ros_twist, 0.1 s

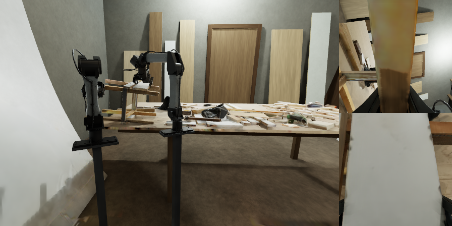R 377 -134 280, 66 -26 -70, -45 -89 -10, 97. L 387 155 265, 89 -46 9, -13 -6 99, 27. Camera -889 233 333, 89 -41 -20, -42 -91 1

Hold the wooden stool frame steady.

right_twist: {linear: {x: -0.014, y: 0.001, z: -0.014}, angular: {x: -0.01, y: 0.02, z: 0.09}}
right_gripper: {position: 0.098}
left_twist: {linear: {x: 0.000, y: 0.000, z: 0.000}, angular: {x: 0.00, y: 0.00, z: 0.00}}
left_gripper: {position: 0.001}
